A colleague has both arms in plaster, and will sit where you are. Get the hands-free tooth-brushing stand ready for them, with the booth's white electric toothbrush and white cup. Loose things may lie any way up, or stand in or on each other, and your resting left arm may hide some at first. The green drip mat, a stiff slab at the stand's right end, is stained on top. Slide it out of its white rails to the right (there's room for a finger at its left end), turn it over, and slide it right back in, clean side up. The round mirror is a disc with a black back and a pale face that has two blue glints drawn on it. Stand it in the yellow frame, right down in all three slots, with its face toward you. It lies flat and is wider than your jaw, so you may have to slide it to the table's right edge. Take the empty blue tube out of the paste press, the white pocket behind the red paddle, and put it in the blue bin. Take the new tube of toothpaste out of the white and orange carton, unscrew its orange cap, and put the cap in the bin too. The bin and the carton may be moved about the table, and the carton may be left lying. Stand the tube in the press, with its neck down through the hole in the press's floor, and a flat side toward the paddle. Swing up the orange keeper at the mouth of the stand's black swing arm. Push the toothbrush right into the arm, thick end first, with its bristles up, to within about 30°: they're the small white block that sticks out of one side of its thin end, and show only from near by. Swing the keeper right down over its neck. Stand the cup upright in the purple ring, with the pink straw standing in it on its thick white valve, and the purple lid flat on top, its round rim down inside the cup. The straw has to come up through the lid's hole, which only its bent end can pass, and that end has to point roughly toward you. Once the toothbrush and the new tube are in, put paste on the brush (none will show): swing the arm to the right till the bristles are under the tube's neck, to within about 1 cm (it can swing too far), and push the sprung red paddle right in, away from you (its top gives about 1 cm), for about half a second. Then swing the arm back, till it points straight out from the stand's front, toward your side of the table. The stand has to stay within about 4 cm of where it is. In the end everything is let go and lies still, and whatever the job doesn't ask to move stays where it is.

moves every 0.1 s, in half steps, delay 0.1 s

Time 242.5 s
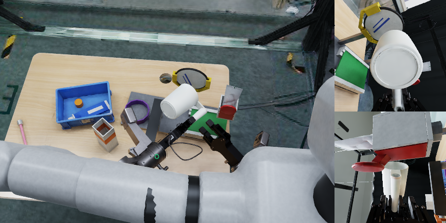C561 R527731370433476570468595502043e618708271 L518728371565522573535406497018e431647303

R481488523
R484492518
R485494516e502502530
R487494517502498501500e505500531
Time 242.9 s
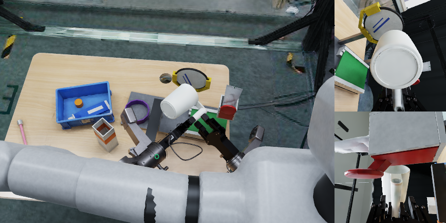C561 R523729374433475570468595502043e615708274 L518728371565522573535406497018e431647303

R486494511
R492496512
R491496508
R492498506
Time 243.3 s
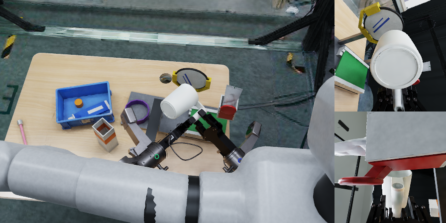C561 R521729376432475569468595503043e615708278 L518728371565522573535406497018e431647303

R489496507e506500523
R491496508e510500524
R495500503502498499460
R500502500501500498460
